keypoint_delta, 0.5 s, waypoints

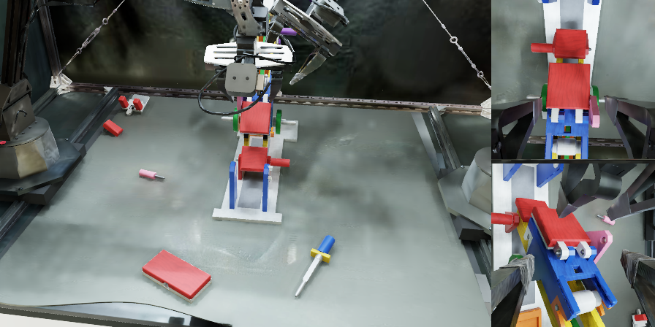R 63 361 858, -54 71 -46, -82 -57 7, 66. L 11 398 810, 4 96 27, -100 2 9, 66. Camera 587, 0 56 83, 100 0 0

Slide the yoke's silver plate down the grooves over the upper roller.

R500500500504503500497498500 L452455530475501464479501527
